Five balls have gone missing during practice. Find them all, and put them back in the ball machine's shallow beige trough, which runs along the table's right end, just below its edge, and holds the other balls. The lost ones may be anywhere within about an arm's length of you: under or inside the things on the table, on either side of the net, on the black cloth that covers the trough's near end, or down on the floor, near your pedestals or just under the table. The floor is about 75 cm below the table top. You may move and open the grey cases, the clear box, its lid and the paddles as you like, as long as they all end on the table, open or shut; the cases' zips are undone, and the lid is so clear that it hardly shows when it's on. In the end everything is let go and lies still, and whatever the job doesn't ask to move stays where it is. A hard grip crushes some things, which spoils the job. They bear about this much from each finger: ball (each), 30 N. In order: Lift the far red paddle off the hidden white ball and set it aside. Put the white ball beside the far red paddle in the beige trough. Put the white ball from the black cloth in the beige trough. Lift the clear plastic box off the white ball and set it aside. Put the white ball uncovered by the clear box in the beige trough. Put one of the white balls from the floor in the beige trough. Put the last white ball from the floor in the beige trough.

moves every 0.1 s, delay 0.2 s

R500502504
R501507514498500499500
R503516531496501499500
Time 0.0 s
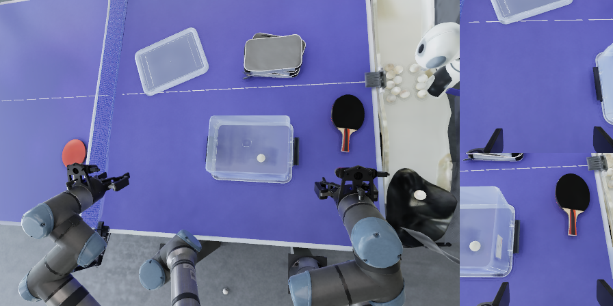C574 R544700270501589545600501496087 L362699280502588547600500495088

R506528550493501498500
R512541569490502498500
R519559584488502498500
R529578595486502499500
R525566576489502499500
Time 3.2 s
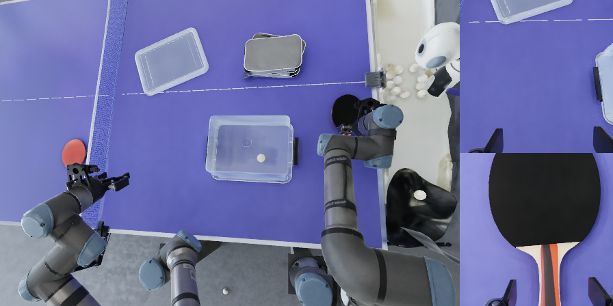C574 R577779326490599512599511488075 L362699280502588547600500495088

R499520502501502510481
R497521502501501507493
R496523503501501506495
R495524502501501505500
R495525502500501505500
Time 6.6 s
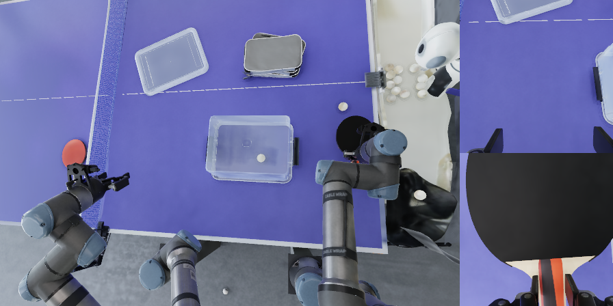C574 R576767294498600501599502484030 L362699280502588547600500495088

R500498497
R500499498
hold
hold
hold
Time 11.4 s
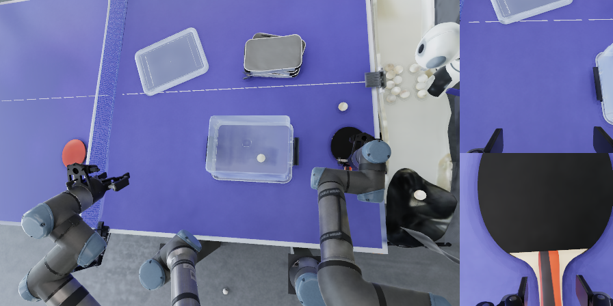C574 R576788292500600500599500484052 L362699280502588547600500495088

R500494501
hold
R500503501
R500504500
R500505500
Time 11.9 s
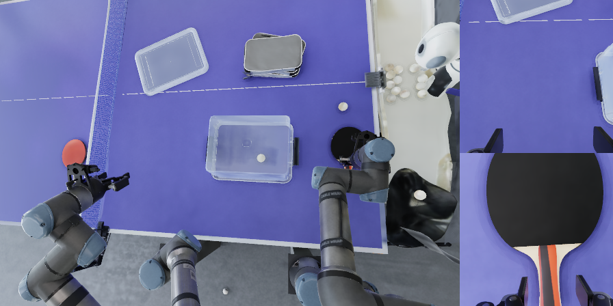C574 R576783292500600500599500484052 L362699280502588547600500495088

R500505500
R500505499
R500503499
hold
hold
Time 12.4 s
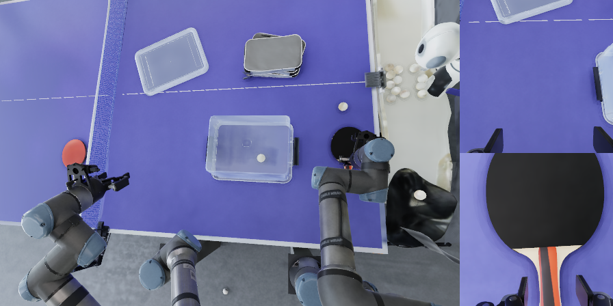C574 R576784292500600500599500484052 L362699280502588547600500495088

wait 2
R500498505
R501495520500499500500
R502490542
R503486568500497500500
R504483591500496500500
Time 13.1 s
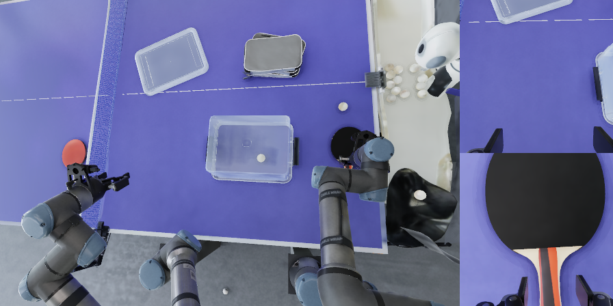C574 R576784293500600500599500484052 L362699280502588547600500495088

R504483610500495500500
R503484621500494500500
R502487626500494500500
R500491623500494500500
R498494615500494500500
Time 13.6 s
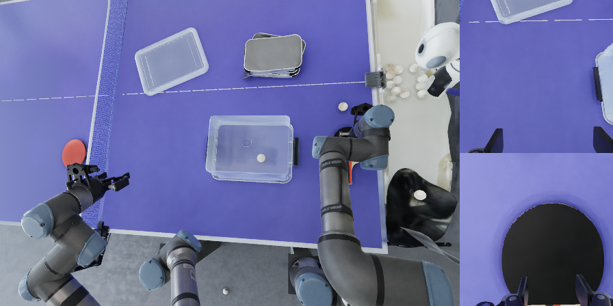C574 R577779320500600499599500488052 L362699280502588547600500495088

R497498601500495500500
R496500583501496500500
R497501560501497500500
R498501539
R499501522
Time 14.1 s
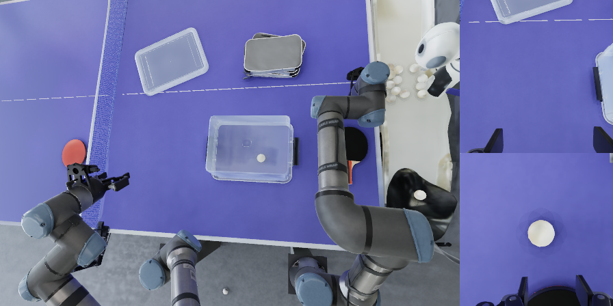C574 R577777353500600499600500494052 L362699280502588547600500495088

R499501512
R499500506
R499500503
R499500502
hold
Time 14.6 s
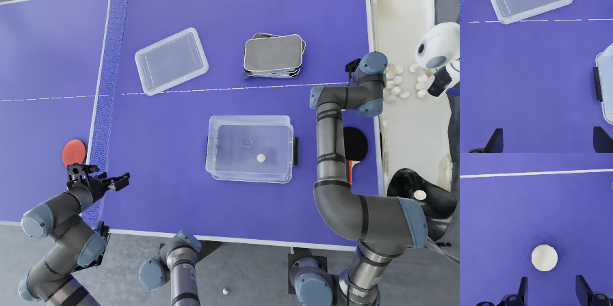C574 R577778360500600500600500495052 L362699280502588547600500495088

hold
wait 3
R500506500500500500509
R499512501500500500509
R499517502500500500509
R498522502499500500509
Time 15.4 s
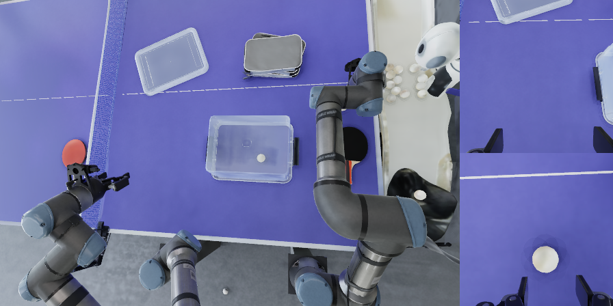C574 R577778361500600500600500495052 L362699280502588547600500495088

R498524502
R498525502
R498522501
R499522501
R499522500
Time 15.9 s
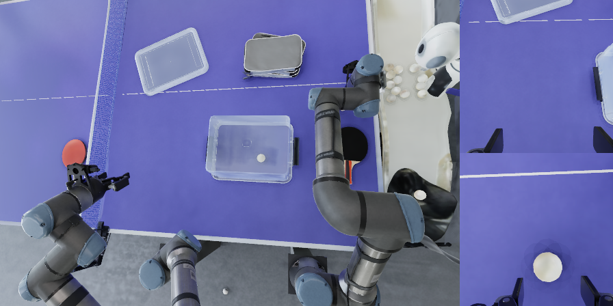C574 R576784362500600500600500495061 L362699280502588547600500495088

R500523500
R500525500
R500525500
R500525500
R500522499
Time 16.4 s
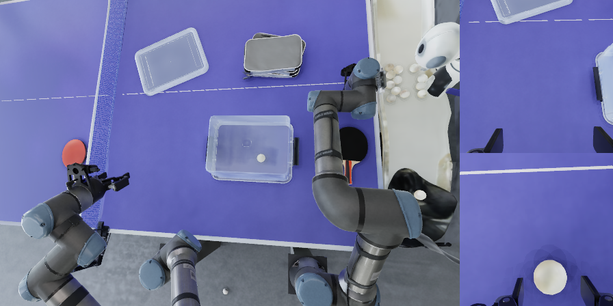C574 R576790362500600500600500495061 L362699280502588547600500495088

R500519499
R500513499500500500477
R500509499500500500477
R500505499500500500477
R500503499
